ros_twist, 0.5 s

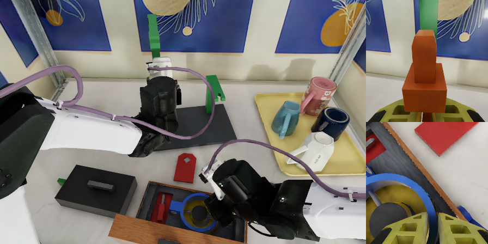R 190 -63 53, 46 41 -78, 67 -75 0, 9. L 453 90 235, 98 20 -2, 20 -98 0, 8. Camera -81 -9 606, 70 4 -71, 5 -100 -1

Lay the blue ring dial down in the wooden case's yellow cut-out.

right_twist: {linear: {x: -0.002, y: -0.004, z: -0.003}, angular: {x: 0.00, y: 0.00, z: 0.00}}
right_gripper: {position: 0.000}
left_twist: {linear: {x: 0.000, y: 0.000, z: 0.000}, angular: {x: 0.00, y: 0.00, z: 0.00}}
left_gripper: {position: 0.000}
